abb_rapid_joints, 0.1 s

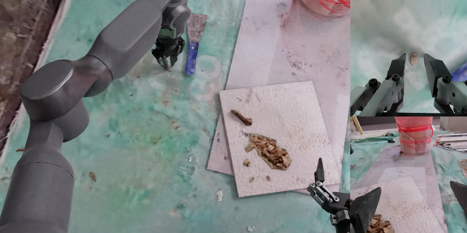R joints -101 76 34 128 13 -12 -1, 417 -216 193, 95 14 -26, 15 -99 0, 88. L joints -3 -71 39 -37 -148 20 -75, 630 245 12, 0 1 -100, 82 -58 0, 23. Camera 93 59 1028, 36 11 -93, 30 -96 0
T_ROB_R: MoveAbsJ [-100.7,75.9,34.1,128.3,12.8,-12.1,-1.2], vmax, fine, tool0;
T_ROB_R: g_MoveTo 88.2;
T_ROB_L: MoveAbsJ [-2.9,-70.6,39.0,-37.5,-147.9,20.4,-75.3], vmax, fine, tool0;
T_ROB_L: g_MoveTo 23.4;

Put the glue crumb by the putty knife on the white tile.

T_ROB_L: MoveAbsJ [-2.4,-70.3,39.1,-38.2,-147.6,19.9,-74.6], vmax, fine, tool0;
T_ROB_L: g_MoveTo 12.4;
